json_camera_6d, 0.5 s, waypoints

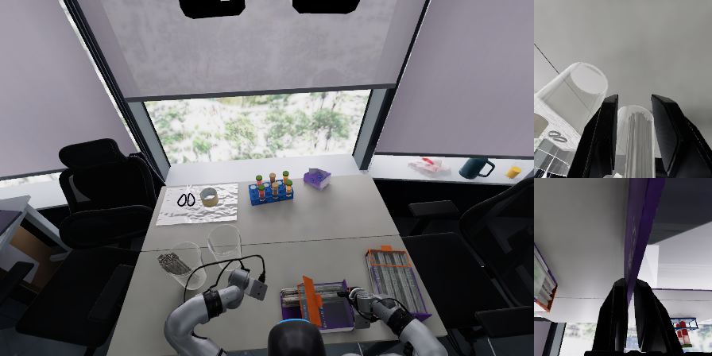R 294 418 889, -1 28 96, -100 6 -3, 5. L -97 369 850, -10 46 88, -33 82 -47, 24. Camera 1020, -3 -69 -72
{"right": {"position": [0.294, 0.418, 0.889], "rotation": [0.069, 0.958, -0.279, -0.998, 0.062, -0.033], "gripper": 0.005}, "left": {"position": [-0.097, 0.369, 0.850], "rotation": [0.936, 0.344, -0.070, -0.335, 0.816, -0.470], "gripper": 0.024}}

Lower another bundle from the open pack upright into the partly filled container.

{"right": {"position": [0.298, 0.417, 0.889], "rotation": [0.065, 0.955, -0.288, -0.998, 0.064, -0.014], "gripper": 0.000}, "left": {"position": [-0.040, 0.392, 0.866], "rotation": [0.982, 0.087, -0.165, -0.165, 0.818, -0.551], "gripper": 0.025}}
